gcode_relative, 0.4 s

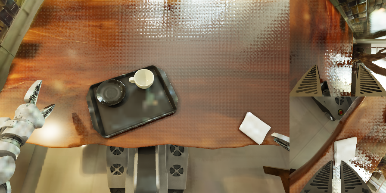R 339 -574 48, 63 16 -76, 54 62 57, 24. L 486 441 150, 88 8 -47, 47 5 88, 119. Camera 216 -1 753, 41 2 -91, 2 -100 -1

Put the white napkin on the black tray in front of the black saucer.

T1 G91 G1 X11.5 Y12.3 Z-18.7 A-0.1 B0.0 C-0.6 S23.4
T2 G91 G1 X0.0 Y0.0 Z0.0 A0.0 B0.0 C0.0 S119.6
